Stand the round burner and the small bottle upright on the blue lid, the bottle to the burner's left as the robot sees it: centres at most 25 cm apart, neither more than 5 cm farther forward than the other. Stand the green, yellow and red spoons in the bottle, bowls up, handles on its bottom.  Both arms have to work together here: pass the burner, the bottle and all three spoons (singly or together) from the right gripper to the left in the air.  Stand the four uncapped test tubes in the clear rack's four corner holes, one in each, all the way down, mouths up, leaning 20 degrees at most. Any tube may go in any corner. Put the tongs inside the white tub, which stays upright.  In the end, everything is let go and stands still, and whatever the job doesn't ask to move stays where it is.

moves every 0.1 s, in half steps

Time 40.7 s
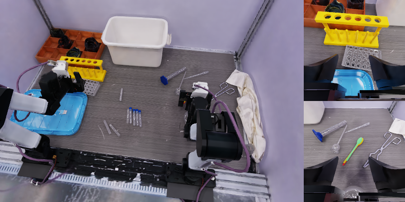C559 R551690378515524596599498485086 L405688401510532594599494491086

R501480502506500499464 L501482502506500499460
R501458502514500498464 L501462502513500499460
R499428503518500501475 L514456496510508508460
R499402503522500501500 L524450489508514518471
R499408503519500502500 L526462486503516521476
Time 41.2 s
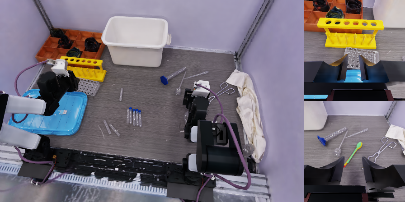C559 R551681378516517597599498485051 L406684400513529595599497488026

R496430502502502508500 L534480482495520528489
R496456500480502514500 L536494481490522535500
R494468496466504518500 L542498481487526543500
R491474491461504520500 L544492482490528546500
R490492483455504521500 L540488482490530546500
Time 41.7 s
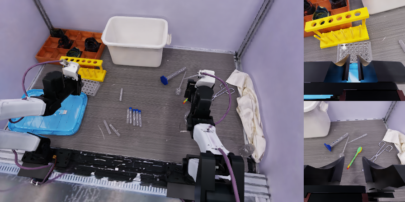C559 R551670378516525596598504483051 L415685394521540589594515470020

R489506476448504522500 L537490481493530547500
R487504473447506520500 L535490480493530547500
R487492473452506520500 L536490479495530546500
R486486474454506519500 L536490481495532546500
R487492471453508517500 L536488481497532546500
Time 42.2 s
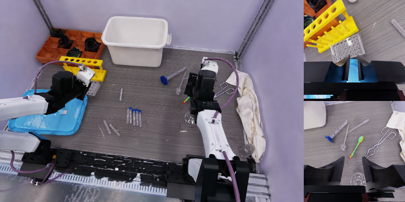C559 R550668375514551585597509478051 L422688389527553580579536450020

R486494469453508517500 L536486483498534543500
R486490469452510515500 L536488481498534543500
R488484468454512515500 L536492481496534544500
R489482467456512514500 L536494481496536544500
R490482465457514511500 L537498481496536544500
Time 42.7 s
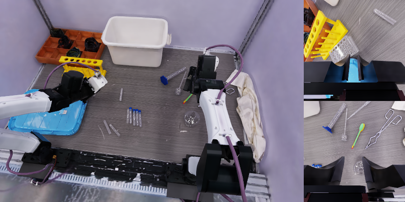C559 R548667372512573567595511472051 L430688383531563571555549432020

R492482464454514510500 L535498480498538543500
R492480464455514507500 L535498480498538543500
R494478463454516506500 L536496481500538542500
R495476460454516506500 L538494482500538542500
R496476458453516504500 L537494481501540541500
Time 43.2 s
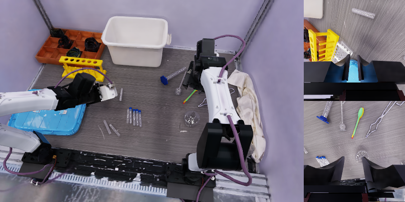C559 R546664369510589546593509463051 L437690378531573561523556421020

R496476458455516503500 L536494481501540539500
R496476453454516501500 L533494480501540539500
R499480459464512499500 L536494481501542539500
R502484466476510496500 L537496481501542539500
R504490470485506496500 L536496479501544539500
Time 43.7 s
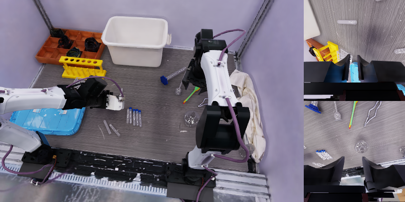C559 R545662365509596526590503456051 L444692373529581552489556418020

R503488479491504495500 L534496478502544539500
R503486488496504495500 L534496478501544537500
R506486493497504495500 L535496480501544537500
R505488496 L535496480501544537500
R504494498 L535496480501546537500
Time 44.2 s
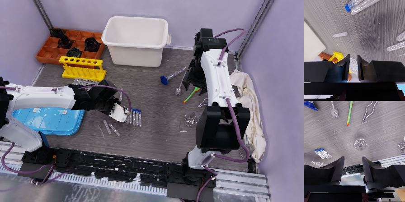C559 R545660363511597524589501455051 L451693368525587543457550425020

R503498497 L534496478501546537500
R502500499 L534496478501548537500
L533496476501548537500
L531498477501548537500
L530498475500548538500
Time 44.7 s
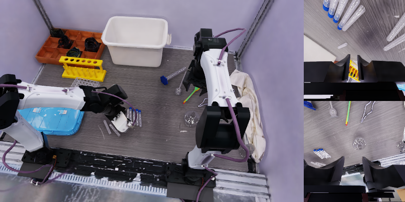C559 R545660362512597523589500454051 L457694363519591537429539441020

L529498476500548538500
L529498476500548538500
L528498474500550538500
L528500474500550538500
L528500474500550538500
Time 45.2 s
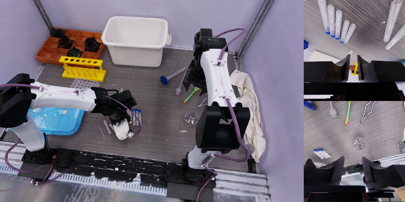C559 R545660362512597523589500454051 L464696359512594531410523464020

L516498482500536529500
L512496483501534526500
L509496485501532526500
L513496485501532526500
L511496486501526522500
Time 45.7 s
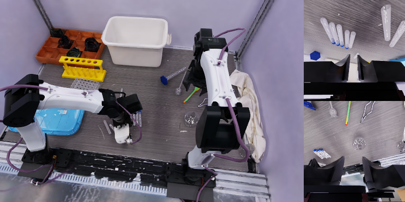C559 R545660362512597523589500454051 L469696356507595529403513482020

L505496487500524520500
L503494488500522520500
L508494488500524520500
L512496488498526521500
L508496488500522520500
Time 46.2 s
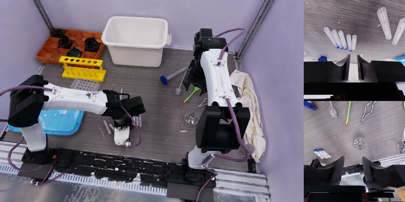C559 R545660362512597523589500454051 L471697355504596528400506493020

L500496491501516517500
L497494493500510513500
L493494494501508511500
L494494496500506509500
L494494496500504509500
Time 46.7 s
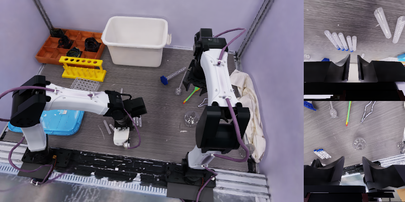C559 R545660363512597523589500454051 L471697354502596528400503498020

L497494497502504508500
L497496497
L497500497
L496502500
hold
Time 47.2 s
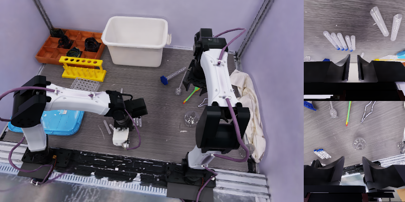C559 R545660363512597523589500454051 L471696354499596528400499500020

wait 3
L499512503
L496522502499498498500
L496534502
L495544503
L493540503
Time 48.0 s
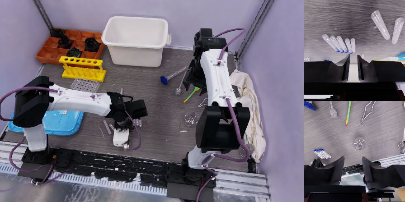C559 R545660363512597523589500454051 L471699354499596528400499500020

L495534503
L496528502
L498524501
L496526502
L494524501
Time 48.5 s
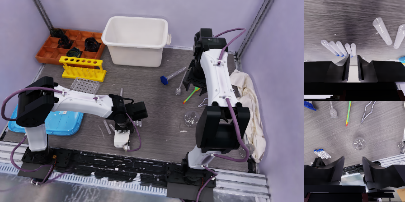C559 R545660363512597523589500454051 L471702354499596529400499500020

L492524502
L491524500
L494526501
L494528501
L492530502
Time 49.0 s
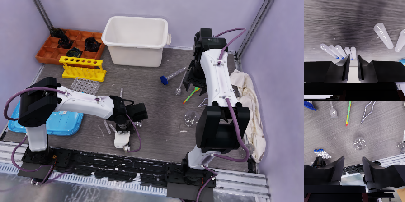C559 R545660363512597523589500454051 L471705354499596529400499500020

L491524500
L490522498
L489522496
L488522497
L488522497
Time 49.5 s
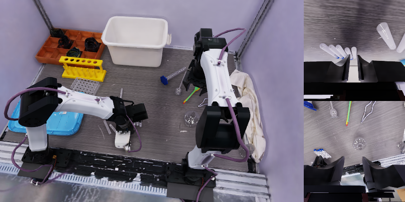C559 R545660363512597523589500454051 L472705355500595531400501500020

L489520494
L490520492495498503500
L489518490493498503500
L487520491493498503500
L489520490493498503500
L489518490493498503500
L489518490493498503500
L489518490493498503500
L489506490493498503500
L489496490493498503500
L487488491493498503500
L486482489493498503500
L484480490493498503500
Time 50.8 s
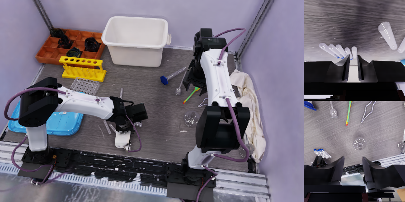C559 R545660363512597523589500454051 L471705355500595532400501500020

L482480490492498502500
L487480491494498501500
L493478494
L497476497
L497476499
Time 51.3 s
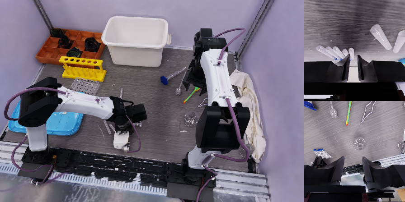C559 R545660363512597523589500454051 L470705354498596529400498500020

L497476499
L500478500
L501482502
L501490502
hold
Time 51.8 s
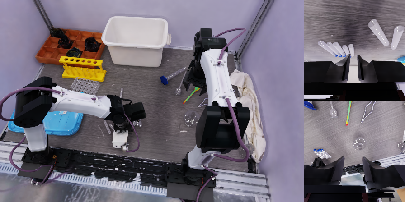C559 R545660363512597523589500454051 L469702353499596529400499500020

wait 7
L503500503
L503500501
L504504500
L504508500
L504512500
L504516500
L504518500
L502520499
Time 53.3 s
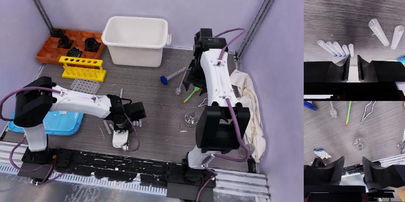C559 R545660363512597523589500454051 L470702354500596529400500499020

L497522499
L495524498
L490528498
L488530497
L487534495
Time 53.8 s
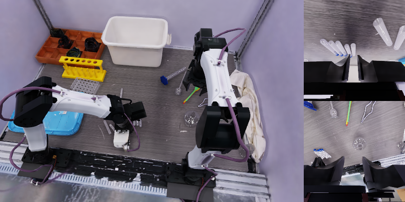C559 R545660363512597523589500454051 L471702354502596529400502499020

L484536494498500505500
L484536494496500506500
L485538496496500506500
L485536496497500508500
L484536494497500508500
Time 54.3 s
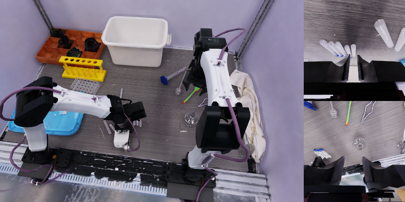C559 R545660363512597523589500454051 L471703354502596529400503499020

L484534494497500508500
L484532494499500507500
L486530493499500507500
L486530493499500507500
L486528493499500507500
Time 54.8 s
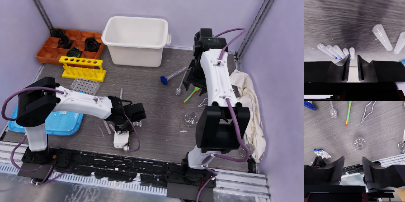C559 R545660363512597523589500454051 L470706354500596529400501498020

L491518495
L497506497
hold
hold
hold
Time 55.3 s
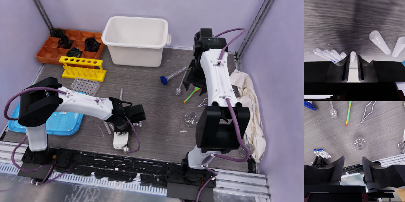C559 R545660363512597523589500454051 L469708354499596528400500498020

L499498498498500501480
L499498498498500501480
L500498500500500500488
L502498499500500500490
L502498499500500500490
L500498500499500498490
L503486503500500496490
L506476504503500492490
L512452503504500485490
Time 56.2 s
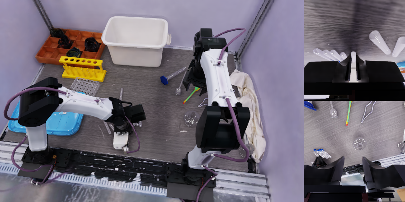C559 R545660363512597523589500454051 L469707354499596529400500498011

L518430505507500477490
L508418512503488468490
L494420516496478462490
L474442521488466464490
L462462522484460465490
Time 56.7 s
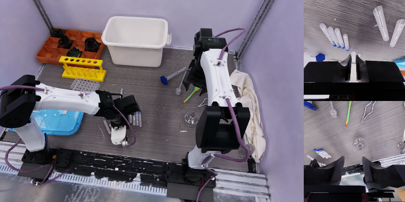C559 R545660363512597523589500454051 L467696356511595528402515487011

L461476520481458464490
L461480516479458464490
L465476516480458461490
L471470518482458460490
L473470517483460457490
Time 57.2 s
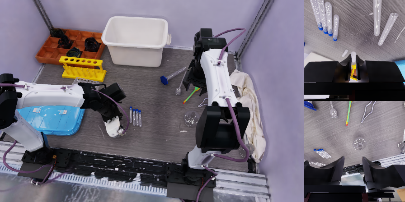C559 R545660363512597523589500454051 L456695360520595522413528459011

L473472517483460457490
L469474519483460457490
L472472520484460457490
L472470521484462457490
L473470523485462454490
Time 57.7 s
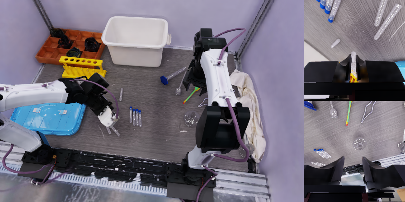C559 R545660363512597523589500454051 L446692364533592520435537434011

L474470525485464454490
L475470527487464453490
L478468530489466452490
L479468532491466451490
L478466534490466450490
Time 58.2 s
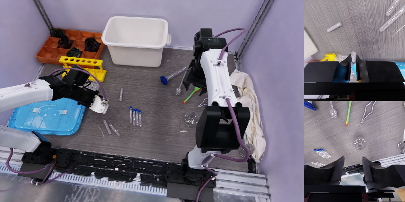C559 R545660363512597523589500454051 L436690369546586523465542416011

L477464537492468449490
L479462540494468448490
L481460544496470449490
L482458546496472449490
L481458550498472448490
